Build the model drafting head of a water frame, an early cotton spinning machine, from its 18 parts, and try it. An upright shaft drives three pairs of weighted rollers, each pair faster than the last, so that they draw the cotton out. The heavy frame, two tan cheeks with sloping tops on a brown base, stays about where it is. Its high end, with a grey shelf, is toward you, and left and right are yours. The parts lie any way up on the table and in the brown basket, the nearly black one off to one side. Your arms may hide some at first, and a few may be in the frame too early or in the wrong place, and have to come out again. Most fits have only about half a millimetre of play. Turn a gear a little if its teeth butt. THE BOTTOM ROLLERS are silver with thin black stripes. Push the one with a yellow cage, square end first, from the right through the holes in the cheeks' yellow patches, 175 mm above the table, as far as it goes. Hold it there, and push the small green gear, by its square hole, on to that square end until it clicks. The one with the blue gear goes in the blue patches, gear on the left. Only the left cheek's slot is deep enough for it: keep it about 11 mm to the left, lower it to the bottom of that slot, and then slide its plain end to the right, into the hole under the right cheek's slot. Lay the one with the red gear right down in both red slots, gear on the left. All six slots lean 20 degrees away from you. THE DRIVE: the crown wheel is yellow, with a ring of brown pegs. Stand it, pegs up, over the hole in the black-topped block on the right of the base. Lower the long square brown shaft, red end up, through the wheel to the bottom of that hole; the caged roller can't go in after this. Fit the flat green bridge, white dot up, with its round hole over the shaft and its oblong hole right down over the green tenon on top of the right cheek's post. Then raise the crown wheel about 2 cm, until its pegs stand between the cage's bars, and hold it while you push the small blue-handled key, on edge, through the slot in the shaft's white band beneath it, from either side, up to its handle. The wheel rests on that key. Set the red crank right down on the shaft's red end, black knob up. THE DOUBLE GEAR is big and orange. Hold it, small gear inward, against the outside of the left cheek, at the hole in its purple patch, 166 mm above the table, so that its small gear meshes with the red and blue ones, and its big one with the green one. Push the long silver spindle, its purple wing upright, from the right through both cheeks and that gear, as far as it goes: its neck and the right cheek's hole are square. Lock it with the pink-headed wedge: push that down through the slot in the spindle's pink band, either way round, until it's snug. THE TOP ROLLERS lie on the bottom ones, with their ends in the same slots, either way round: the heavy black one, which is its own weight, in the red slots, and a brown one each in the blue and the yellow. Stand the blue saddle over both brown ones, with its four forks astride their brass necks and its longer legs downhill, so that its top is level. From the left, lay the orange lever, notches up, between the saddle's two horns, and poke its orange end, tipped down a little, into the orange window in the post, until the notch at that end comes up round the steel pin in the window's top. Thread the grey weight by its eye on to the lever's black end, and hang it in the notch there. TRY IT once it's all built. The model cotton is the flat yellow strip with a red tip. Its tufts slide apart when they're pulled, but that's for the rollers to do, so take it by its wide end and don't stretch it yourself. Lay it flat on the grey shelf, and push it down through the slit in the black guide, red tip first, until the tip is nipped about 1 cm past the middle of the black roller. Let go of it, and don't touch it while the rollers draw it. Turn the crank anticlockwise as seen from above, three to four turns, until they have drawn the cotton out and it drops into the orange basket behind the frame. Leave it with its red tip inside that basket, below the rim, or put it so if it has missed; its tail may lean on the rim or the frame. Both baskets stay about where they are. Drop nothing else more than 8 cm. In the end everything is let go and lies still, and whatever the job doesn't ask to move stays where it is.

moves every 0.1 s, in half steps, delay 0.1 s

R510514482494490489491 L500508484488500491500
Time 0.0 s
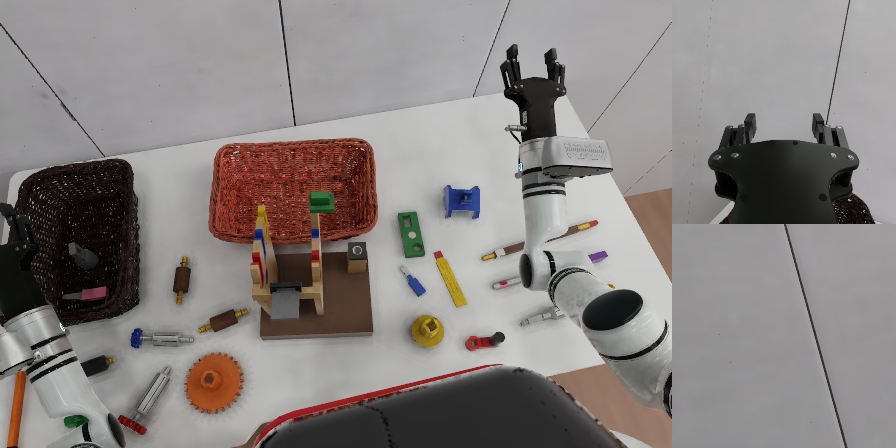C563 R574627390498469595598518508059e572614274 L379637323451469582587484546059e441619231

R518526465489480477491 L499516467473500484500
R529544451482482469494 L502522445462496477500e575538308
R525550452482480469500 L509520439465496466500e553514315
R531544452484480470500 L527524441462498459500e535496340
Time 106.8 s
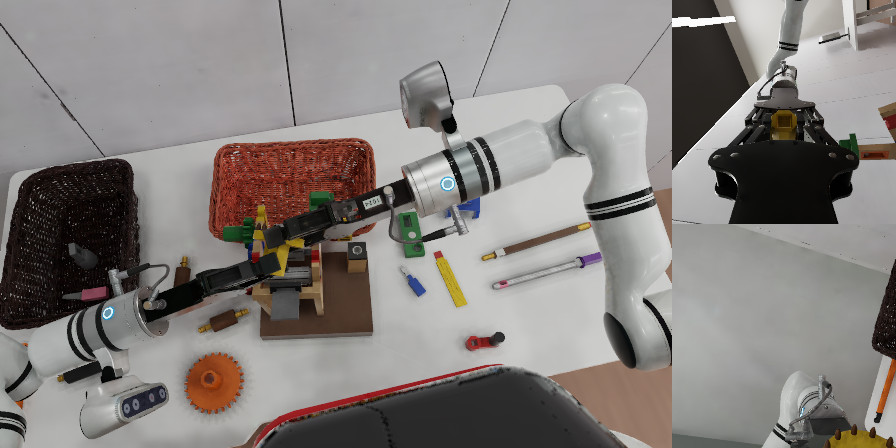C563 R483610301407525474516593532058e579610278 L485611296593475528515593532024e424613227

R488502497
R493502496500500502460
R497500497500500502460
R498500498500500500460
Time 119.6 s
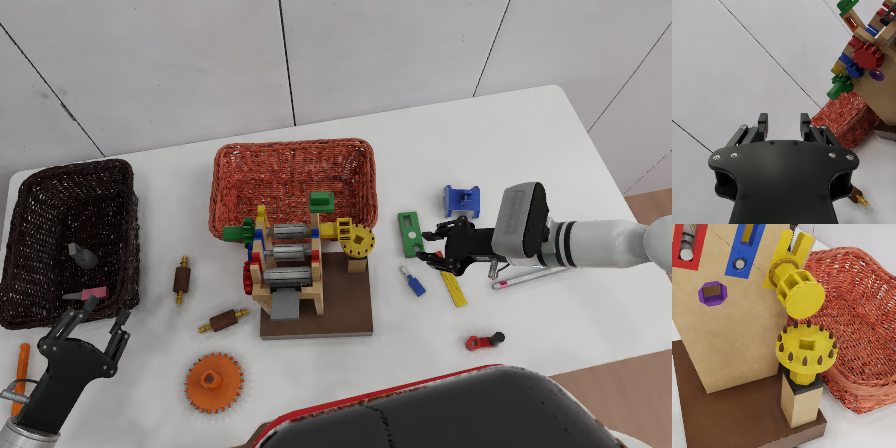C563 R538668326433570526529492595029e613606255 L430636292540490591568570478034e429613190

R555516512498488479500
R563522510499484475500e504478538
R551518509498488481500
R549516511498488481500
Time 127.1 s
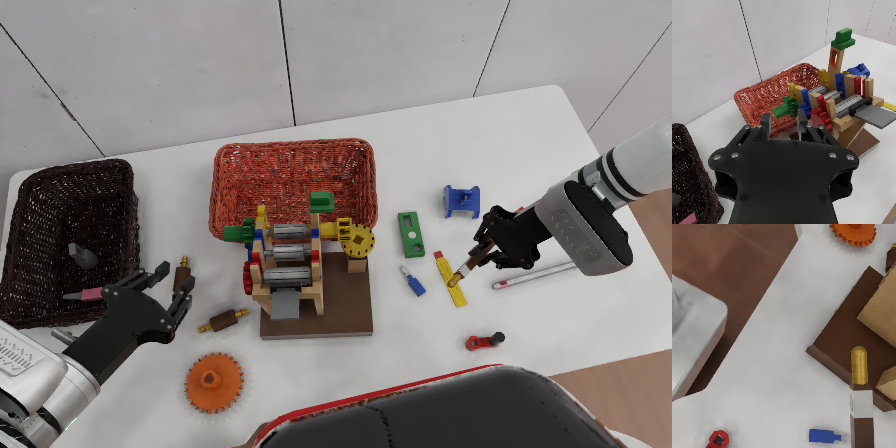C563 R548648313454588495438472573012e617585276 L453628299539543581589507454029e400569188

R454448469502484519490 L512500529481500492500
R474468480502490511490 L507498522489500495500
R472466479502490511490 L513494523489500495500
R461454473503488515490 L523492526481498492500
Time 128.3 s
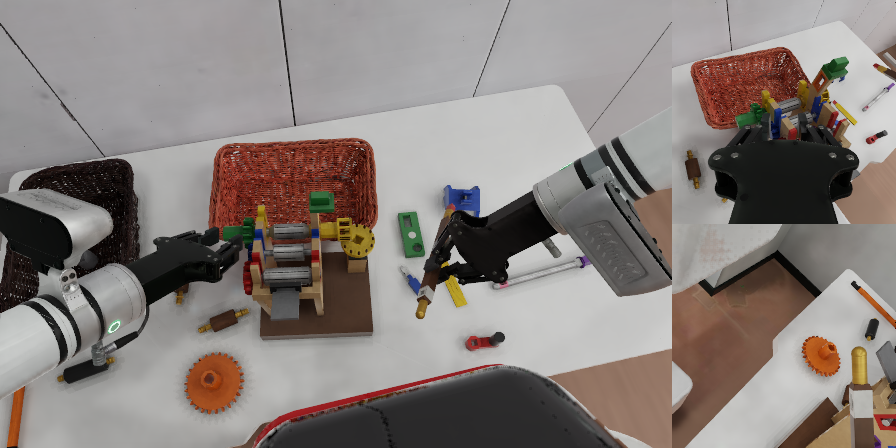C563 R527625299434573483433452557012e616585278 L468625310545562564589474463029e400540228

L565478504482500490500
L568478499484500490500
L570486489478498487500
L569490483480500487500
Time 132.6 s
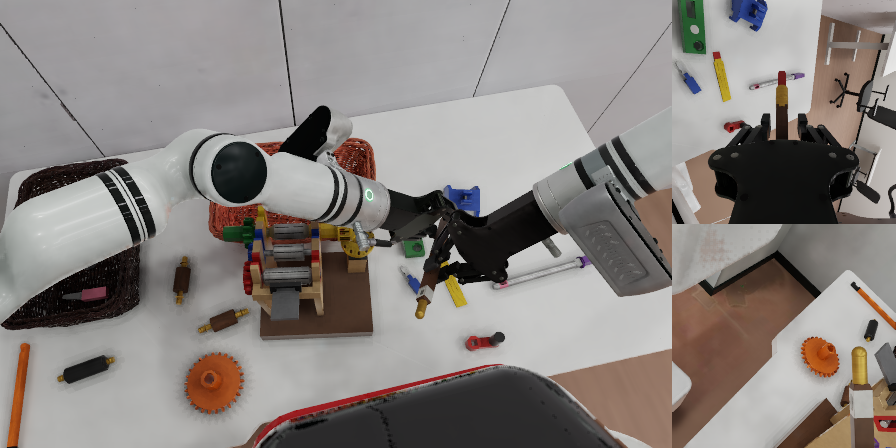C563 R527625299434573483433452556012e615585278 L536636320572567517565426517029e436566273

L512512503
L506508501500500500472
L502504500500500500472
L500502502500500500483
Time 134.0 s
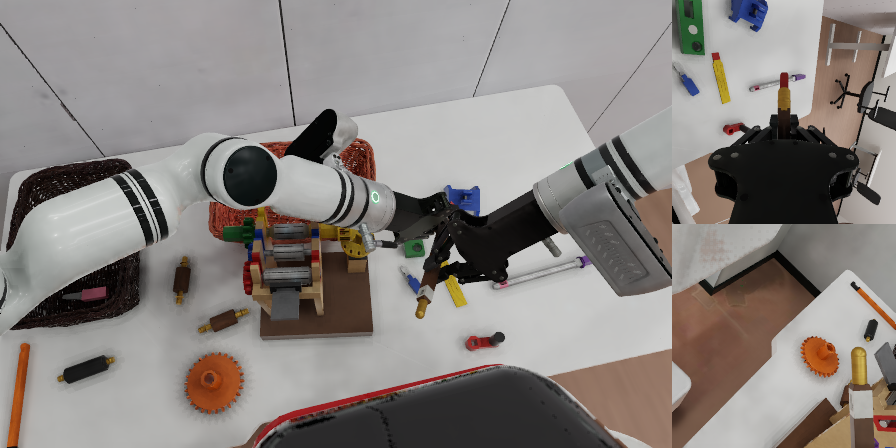C563 R527625299434573484433452556021e616584278 L538638320572567518565426517012e438567273

R531466507
R540458513
R541458511
R541458511
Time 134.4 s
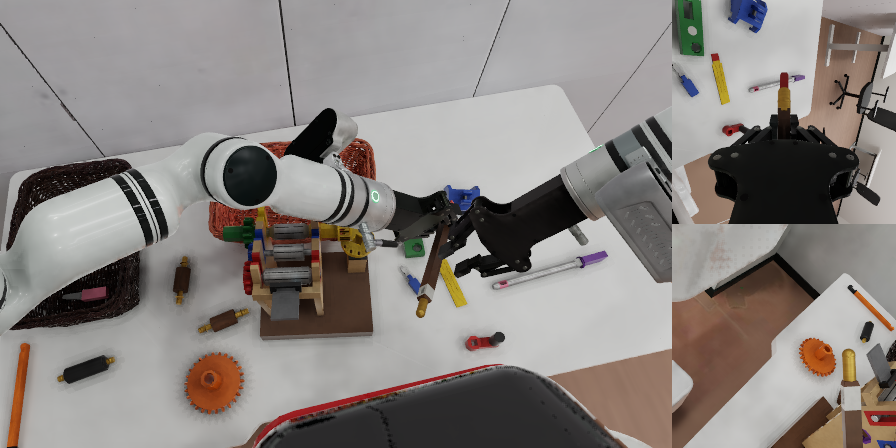C563 R532618300434573483433452556022e618581278 L538638320572567518565426517012e438567273

R541458511
R525476506
R510492502
hold
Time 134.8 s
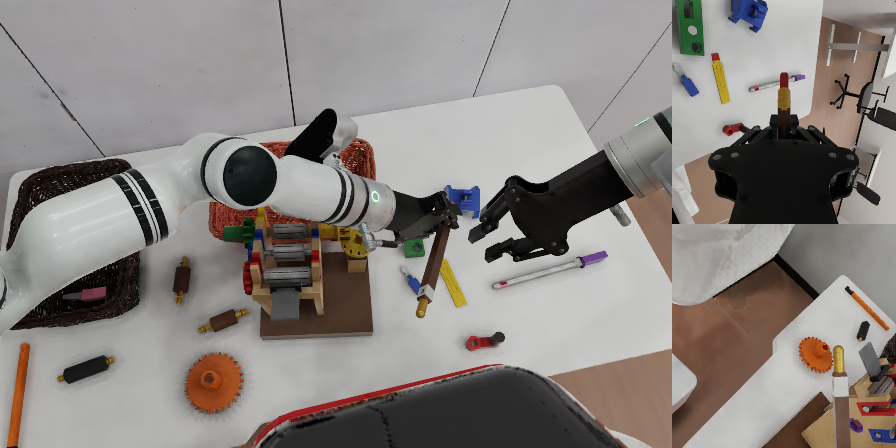C563 R538612301434573484433452556022e620576277 L537638320572567518565426517012e436568273

hold
L479482493514506491490
L457464489528512484490
L440460493531510482490
L438460492529510482490
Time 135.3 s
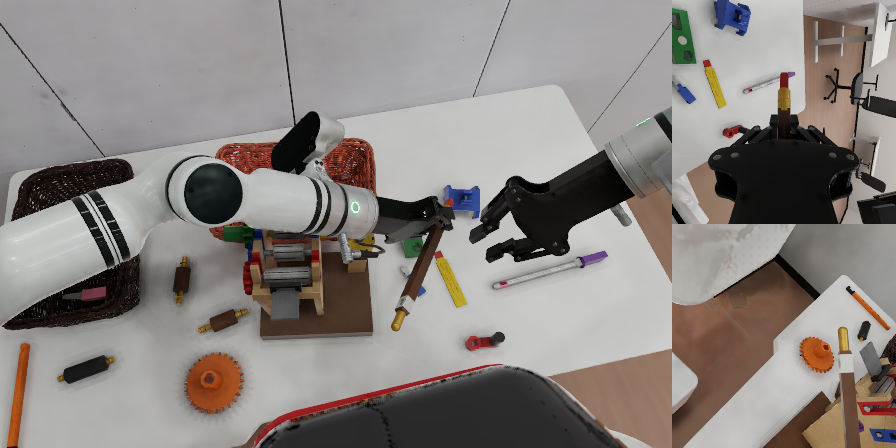C563 R538612301434573484433452556022e620576277 L533633318578559521561420502012e428571268

L441460489527510479490
L439464487527510479490
L442464485527510479490
L444464484525510479490
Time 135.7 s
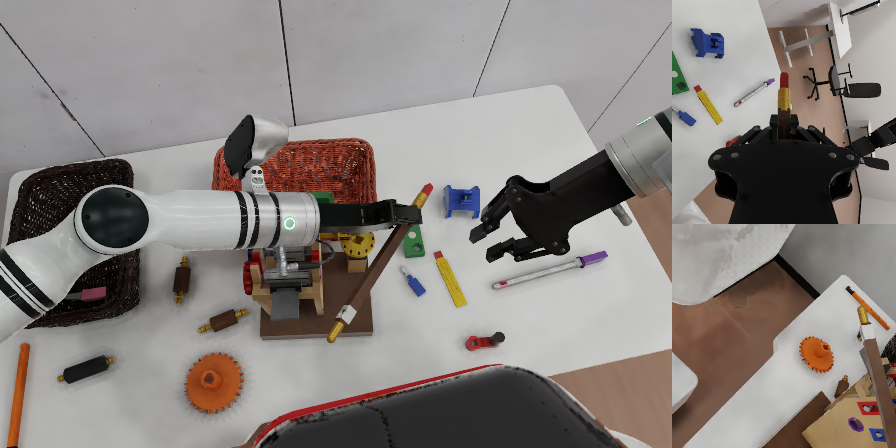C563 R538612301434573484433452556022e620576277 L521622316588541525547416473012e415583254

L447464482525512479490
L446462484525512479490
L446460484527512479490
L448460484527512479490
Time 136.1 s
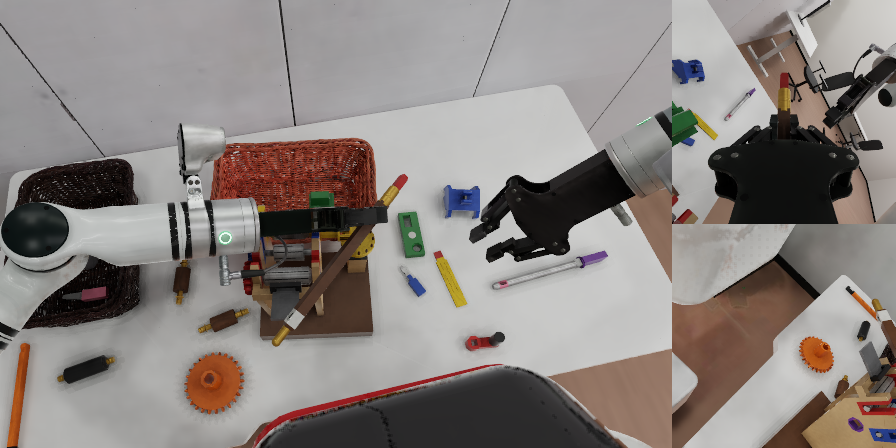C563 R538612301434573484433452556022e620576277 L510614312595524522532419450012e413593245

L448458484527512479490e514534483
L448456484527512479490e518526494
L451460483527514479490
L451458483529514480490
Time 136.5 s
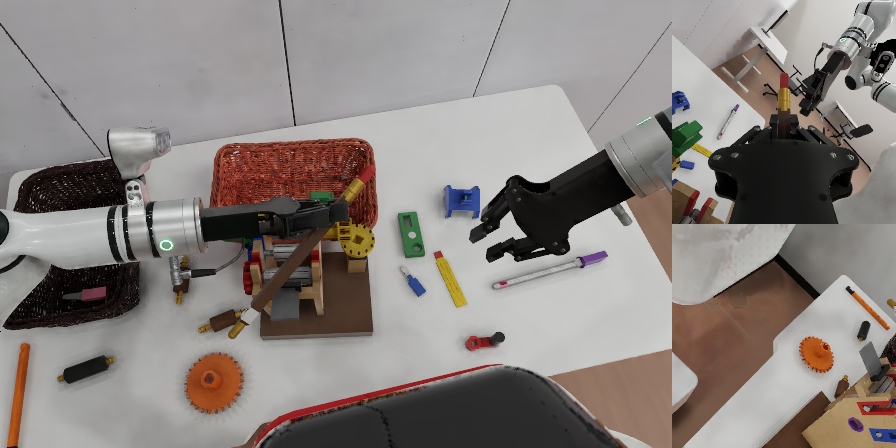C563 R538612301434573484433452556022e620576277 L499606309598507516516429431012e415597243

L471470492517508487490
L492488498503502495490
hold
hold
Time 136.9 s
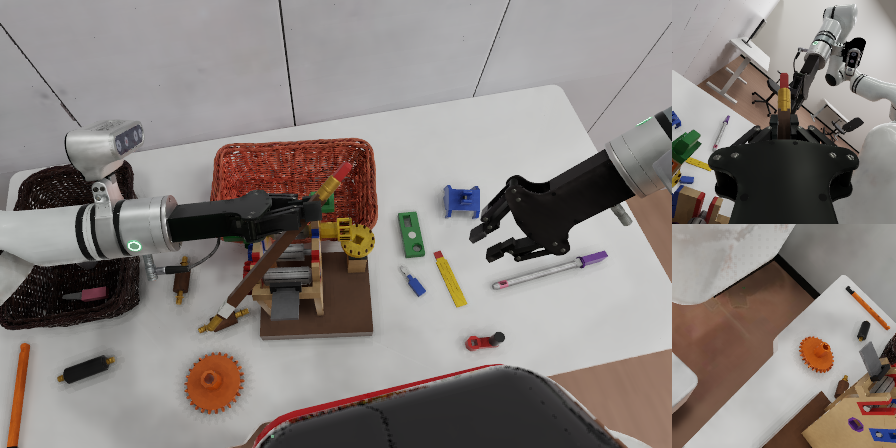C563 R538612301434573484433452556022e620577277 L495602308599500513510434426012e416597245

hold
R485498501512494509505
R473498502525490516505
R467500501529488519500
R467500501528488521500
R467500501526490520500
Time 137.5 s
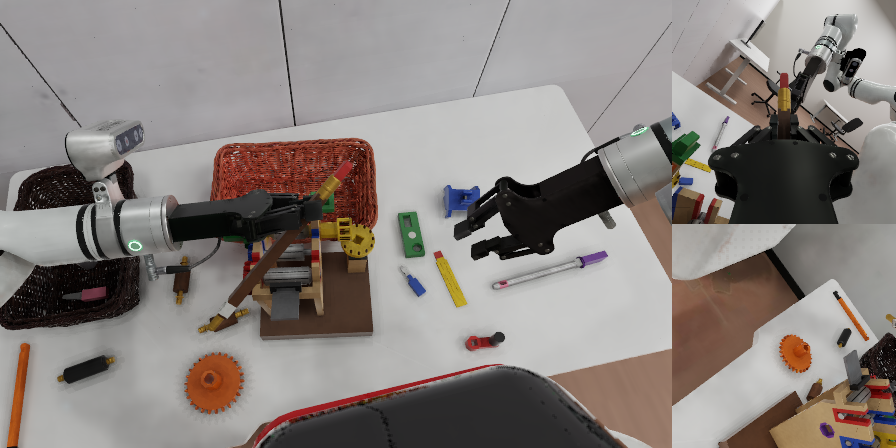C563 R533611302427568491435436540026e620582274 L495602308599500513510434426012e416597245

R467500501526490520500
R465500500528488521500
R465500500528488521500
R465498500526490520500
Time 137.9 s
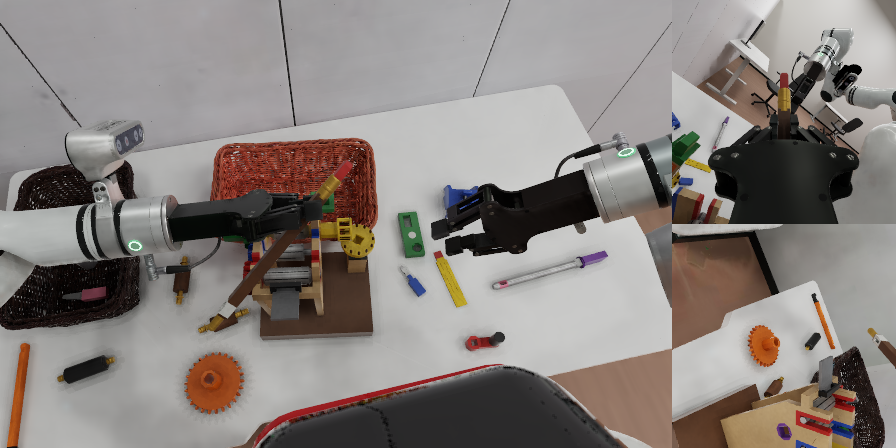C563 R526611303418557498443419516026e618592268 L495602308599500513510434426012e416597245

R465496502526490520500
R465498502528488521500
R465498500528488521500
R465496500526490520500
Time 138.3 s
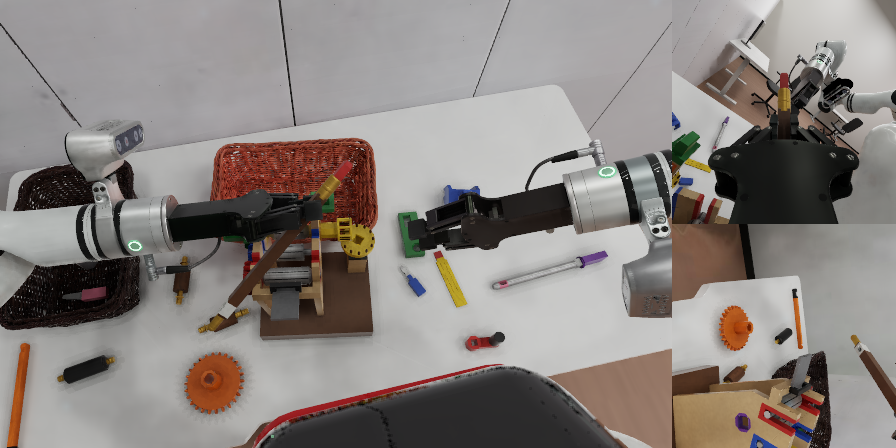C563 R519610303411546501454411493026e614601264 L495602308599500513510434426012e416597245

R465496500526490520500
R465496500526488522500
R465498500524488522500
R463498500524488520500
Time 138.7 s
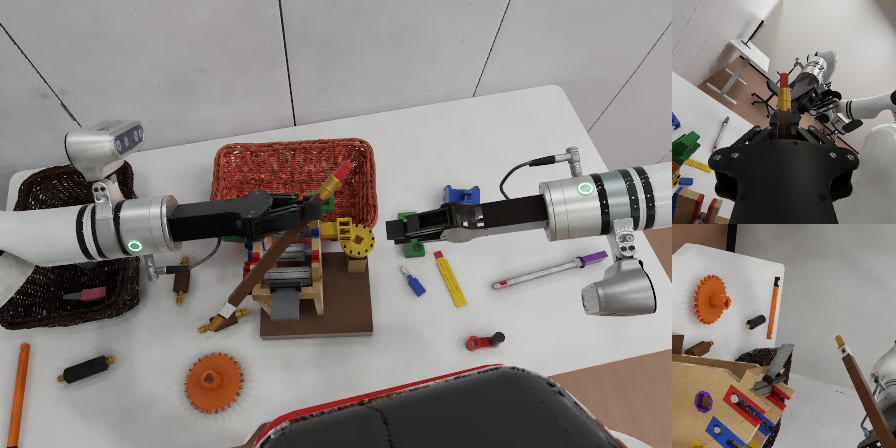C563 R513609304405532501469410470026e607609261 L495602308599500513510434426012e416597245

R464498498526488520500
R466496499526488520500
R466496499524488520500
R468496497520490519500
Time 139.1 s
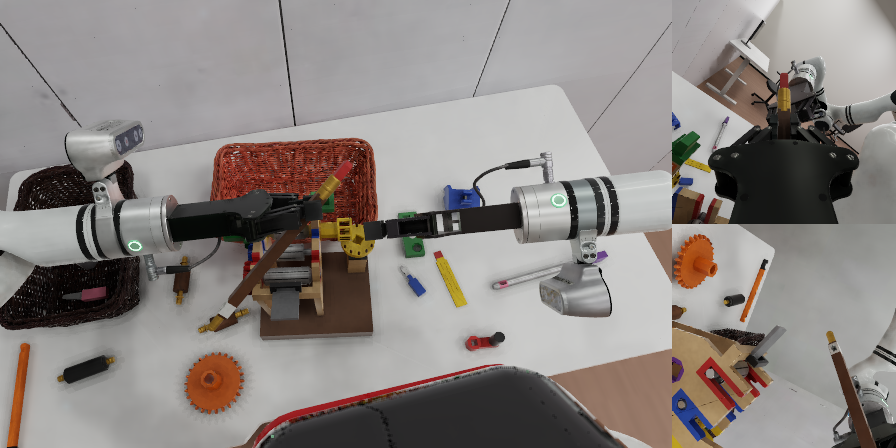C563 R506609304402520498484415449026e600614260 L495602308599500513510434426012e416597245

R470496497517490516500
R472496496517490514500
R474496496519490515500
R476498497515490514500
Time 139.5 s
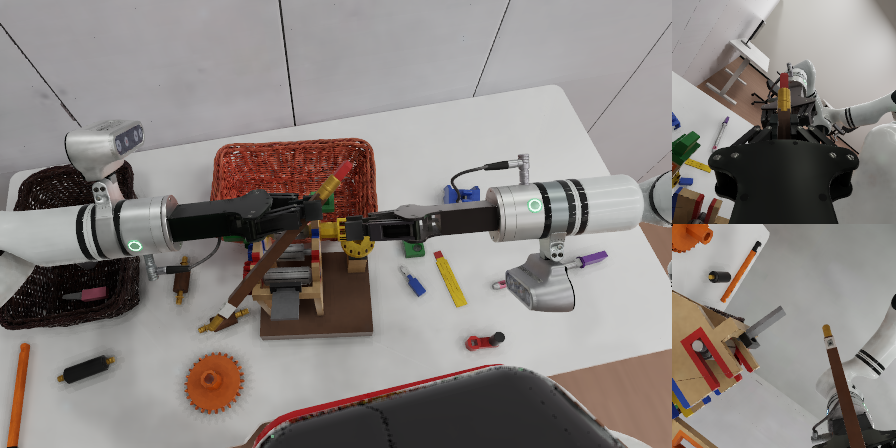C563 R502608304401510494497423436026e595616261 L495602308599500513510434426012e416597245

R478498497512492511500
R480496496510494508500
R482496496510494508500
R482498496512492509500
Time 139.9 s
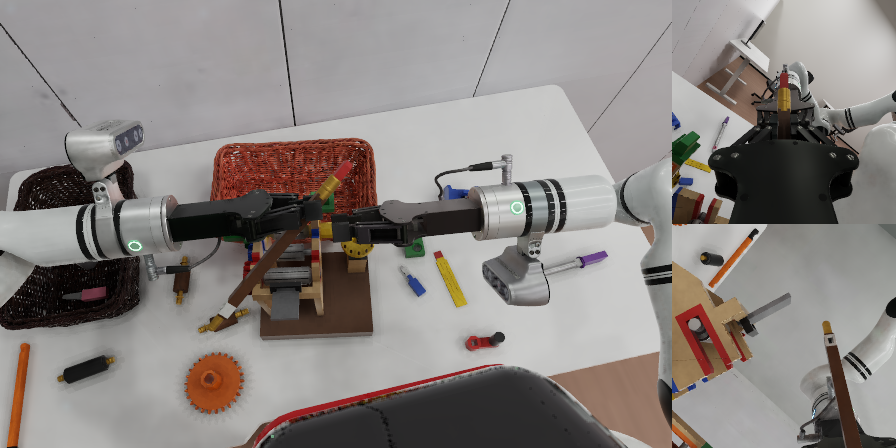C563 R498608304401504490504429429026e591617263 L495602308599500513510434426012e416597245

R482498498512492509500
R488496499507496506500
R494496499
Re508498500
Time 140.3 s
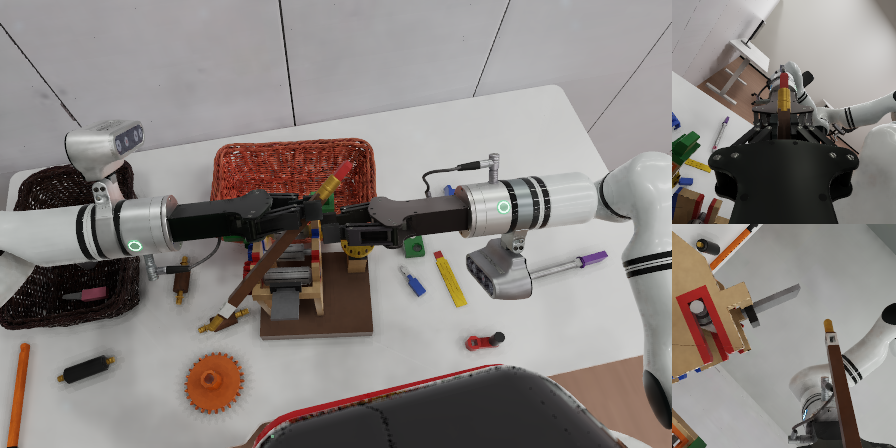C563 R496608304401501487509434426026e589617265 L495602308599500513510434426012e416597245

Re508498500
hold
hold
hold
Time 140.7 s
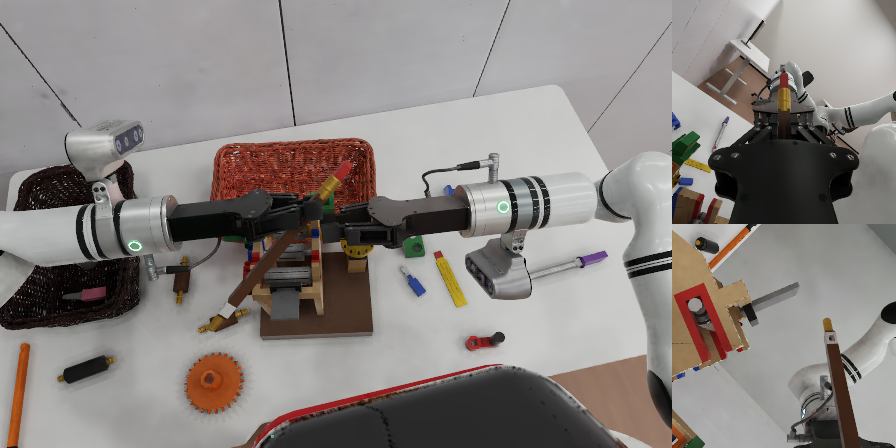C563 R496607304401501487510434426026e589617265 L495602308599500513510434426012e416597245

R484500497
R470500495500498502500
R467500493
R480500498
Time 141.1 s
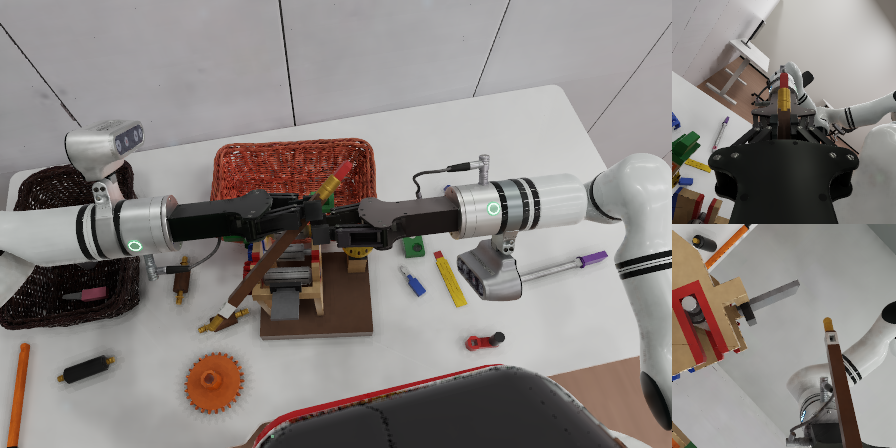C563 R492607304401500486510434426026e587617265 L495602308599500513510434426012e416597245

R484500497
R482500496e509494506
R480500496e510494508
R491498502
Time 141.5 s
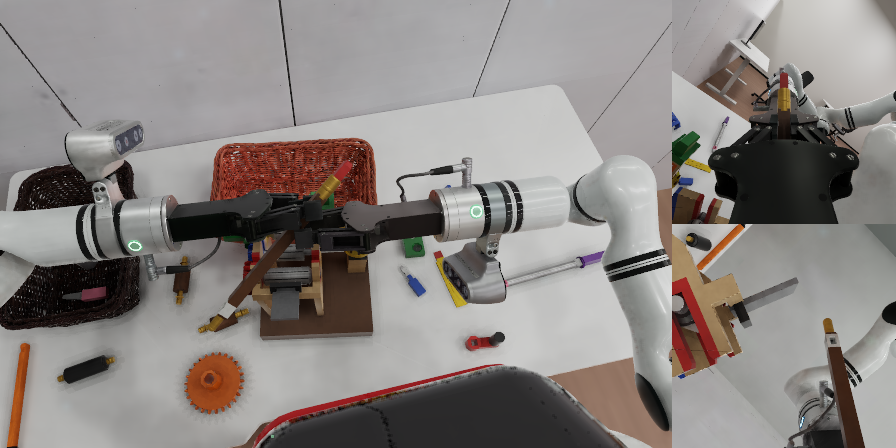C563 R488607303401500486511434426026e587617265 L495602308599500513510434426012e416597245

R490498500
R486500497
R484500497
R488500497500498498473
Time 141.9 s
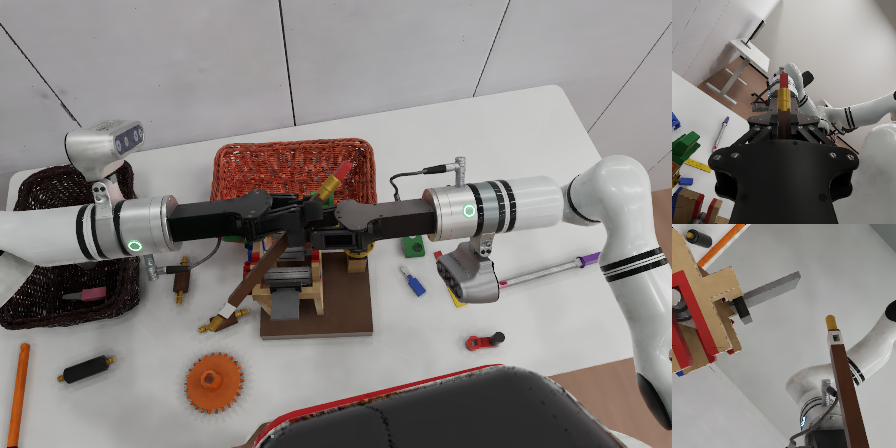C563 R486607303401500486511434426026e587617266 L495602308599500513510434426012e416597245

R494500499502498500473e507496508
R498502500502500500484
R500500498500500500488
R500500498500500500488
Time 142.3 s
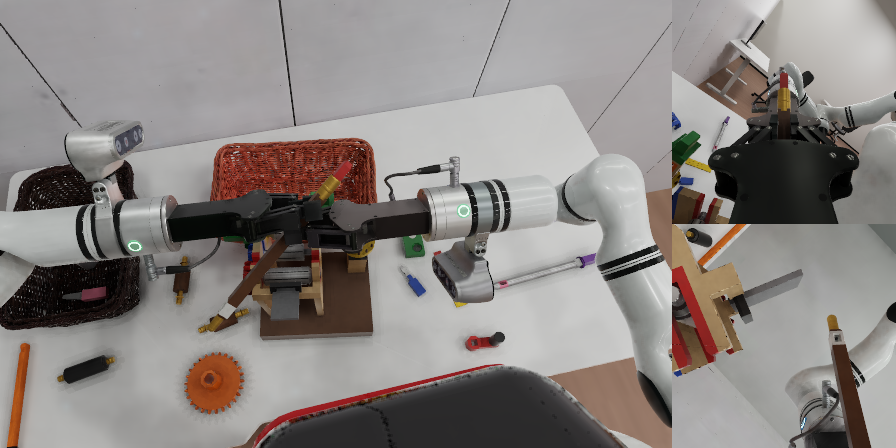C563 R486607303401500486511434425012e587616266 L495602308599500513510434426012e416597245

R500500500500500500488
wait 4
L500500500500500500514
L500500500500500500512
L500500500500500500510
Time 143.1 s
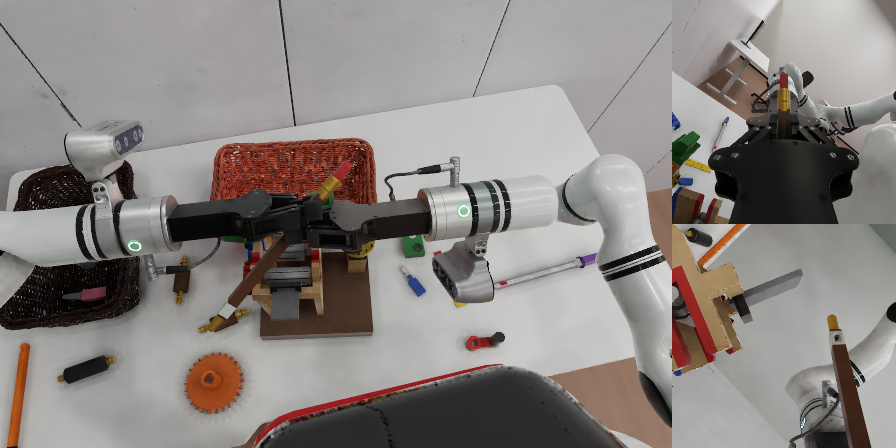C563 R486607303401500486511434425012e587616266 L495602308599500513509434426021e416597245

hold
hold
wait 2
L479494503
L457486509
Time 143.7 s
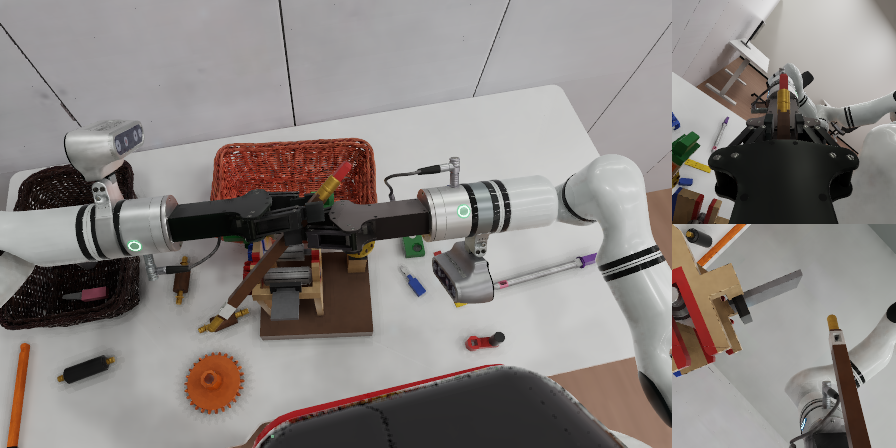C563 R486607303401500486511434425012e587616266 L494602308599500513509433426023e416596246

L450480514
L459482509
L466484507
L481490504
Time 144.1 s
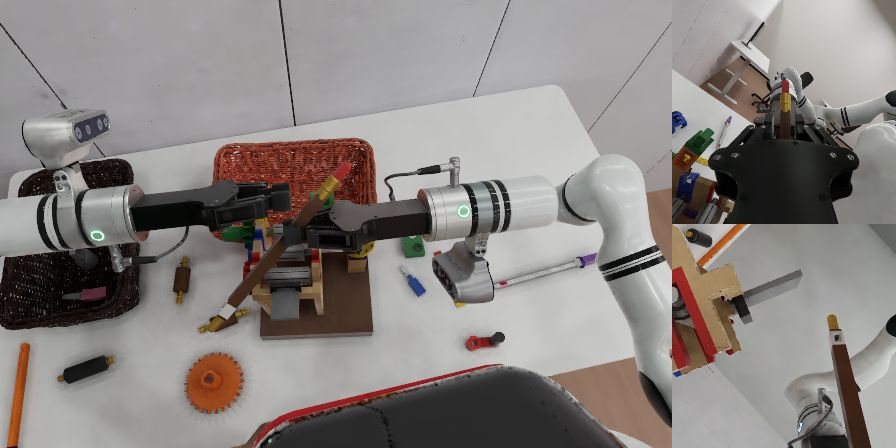C563 R486607303401500486511434425012e587616266 L486599310599500513510433426023e415592248

L485490503
L483492502
L481490504
L485492503
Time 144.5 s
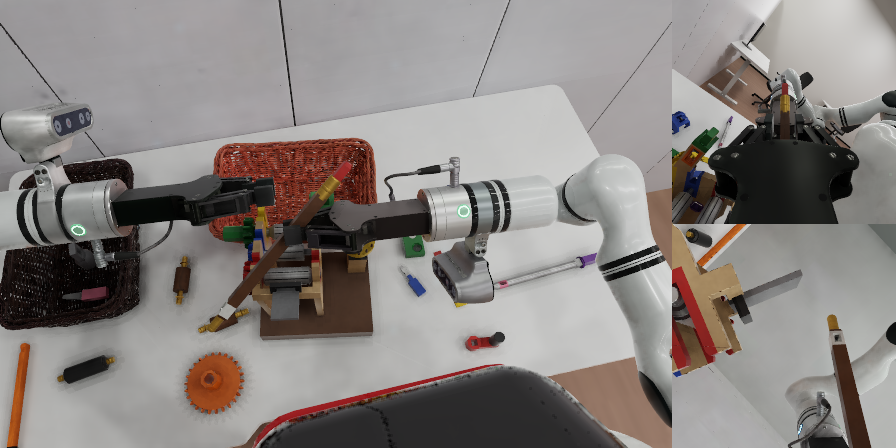C563 R486607303401500486511434425012e587616266 L483598310599500513510433426023e415590250

L485490503
L485492503
L485492503
L491494502
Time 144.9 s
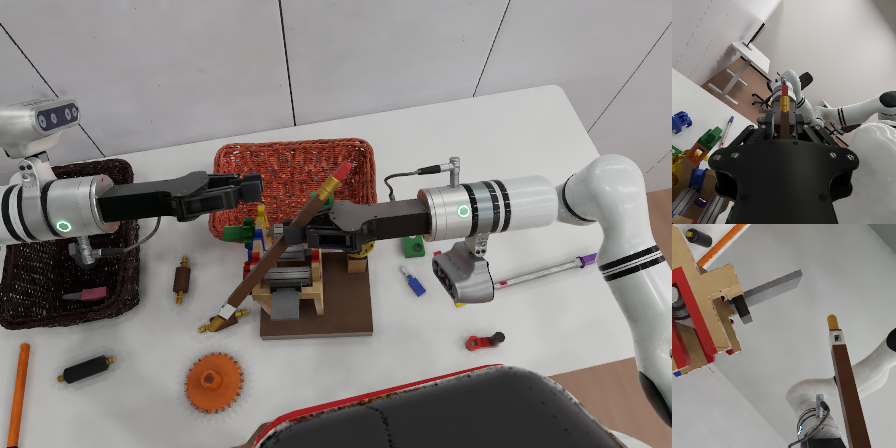C563 R486607303401500486511434425012e587616266 L480597311599500513510433426023e415588252

L498494502
hold
hold
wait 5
R521494498502506492490 L477518491501494506500
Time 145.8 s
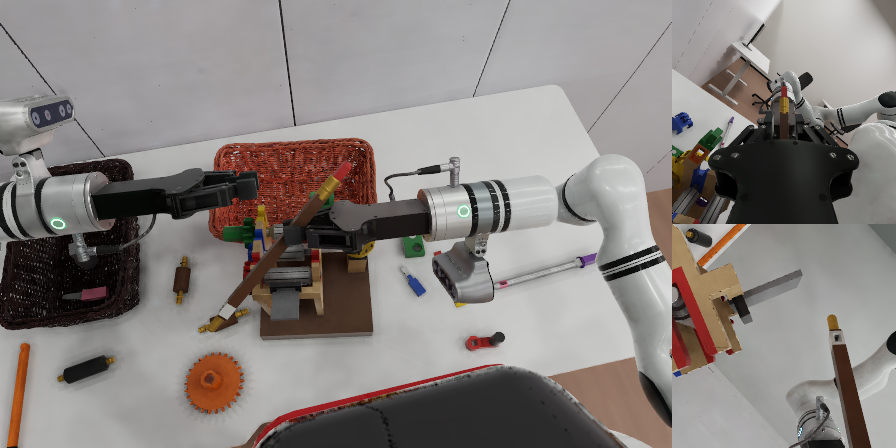C563 R486607303401500486511434425012e589616265 L479596311599500513510434426023e414588250

R540488496505514485490 L455538482499486512500
R549488499510516482490 L441550479497480516500
R549494503511516480490 L442552477499480516500
R546496504511516480490 L442550477499482516500
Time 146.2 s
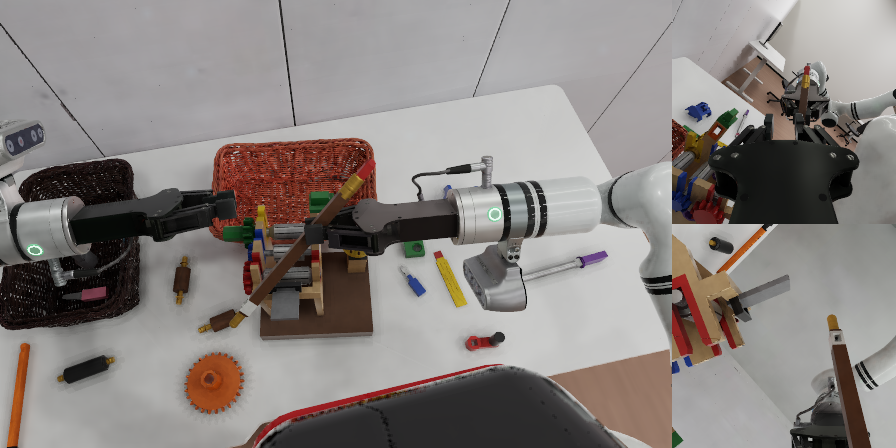C563 R494604302401511496496436423012e597615262 L470603307597509523523436427023e408590240

R544496504511514480490 L442550477499482516500
R541498509511514480490 L441548479499482516500
R539500511511512478490 L442550477499482516500
R537500510509512477490 L442550477499482516500e491510437
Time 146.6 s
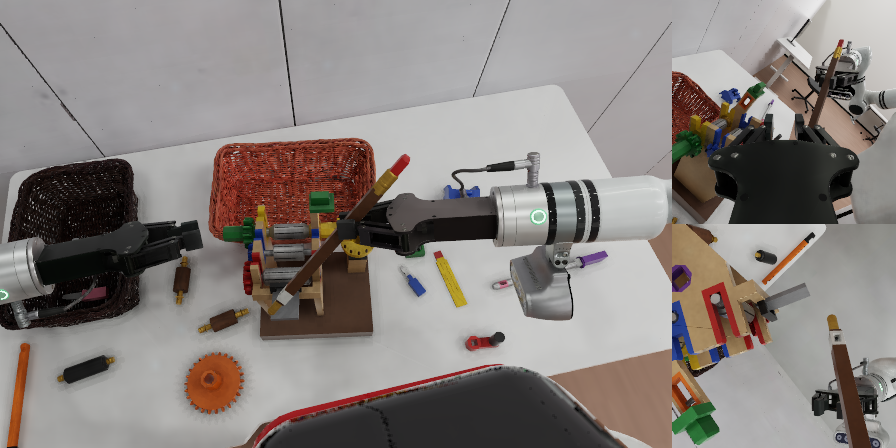C563 R502603303403525506480443421012e606610260 L459613303592519534538439431023e403590227

R534504512511510478490 L442550475499480516500e496512436
R532506513513510476490 L444552475497480516500
R530506515511508476490 L444550475497482516500
R523508517513506476490 L444548477499482516500
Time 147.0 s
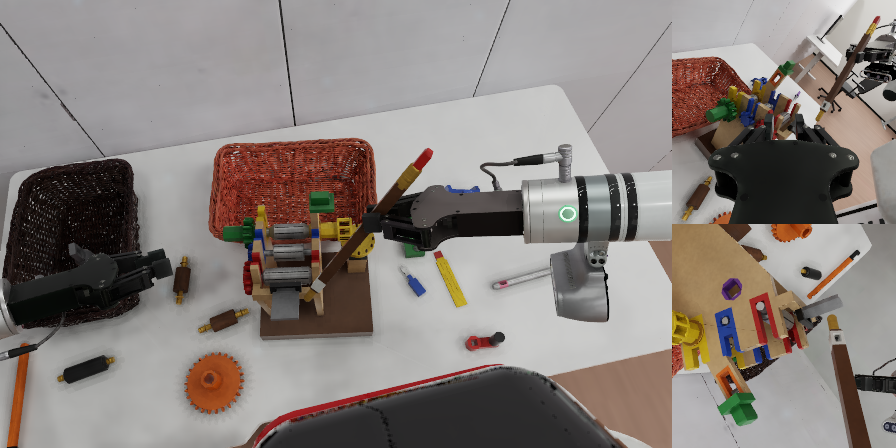C563 R508604305409539515466452419012e612604263 L449622299584529545553443437023e402591215

R520514523513506476490 L442550475499482516500
R518514520513504476490 L444550473497482516500
R513518523513502476490 L444548475497482516500
R508522526513500476490 L442548475499482516500
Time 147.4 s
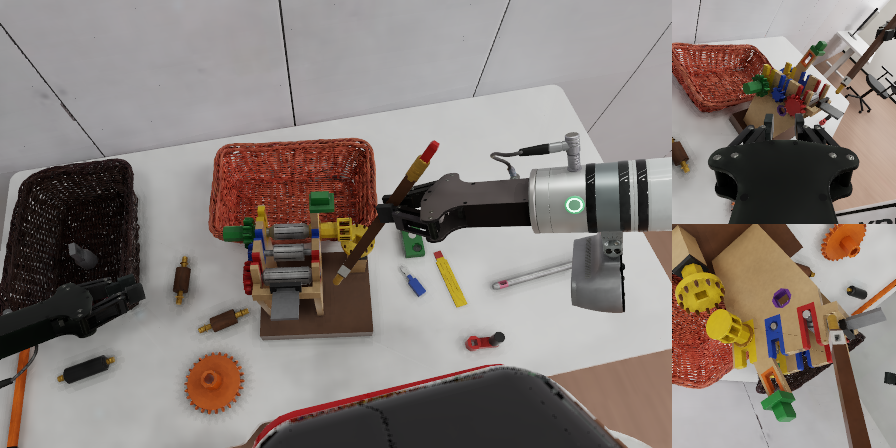C563 R512607310417551522456464417012e615597268 L438631295574539554566450445023e402591205

R506522528513500478490 L442548473499482516500
R500528535516500475490 L467530482498488508500
R497534542516498473490 L490512492e508510492
R491532543517496477490
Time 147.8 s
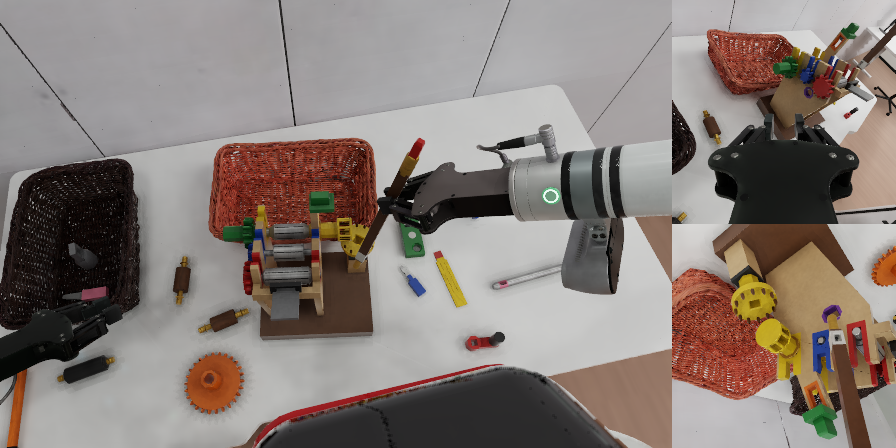C563 R513613317427563527452480415012e613592276 L430636292567543560574454451023e403591199

R489528539515496481490 L503504497
R488522526511496486490 L501504496
R487516522508498492490 L500504498
R488516516506498493490
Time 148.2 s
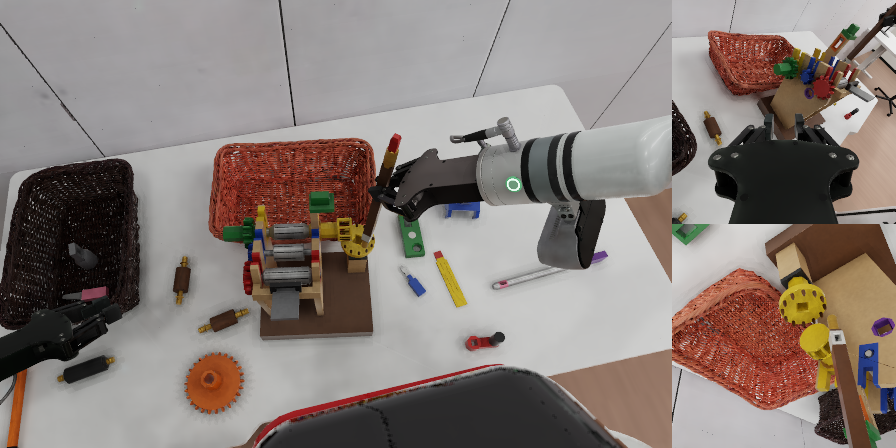C563 R511618323433568531452492413012e609590281 L431636292567543560574454451023e404592199

R491512514505496495490
R491510512505496495490
R491510512505498495490
R492508510505498495490
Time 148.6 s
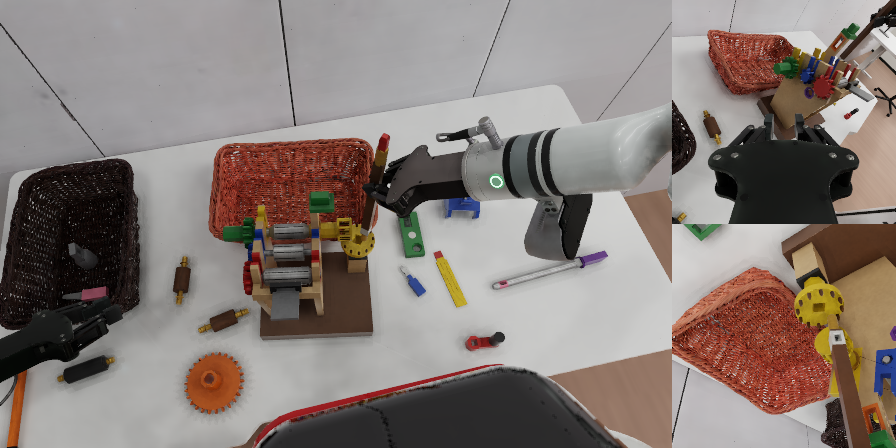C563 R509620325435569532453497412012e606590283 L431637291567543560574454451023e404592199

R494510511
R494510509503498497490
R495506505
R496500501
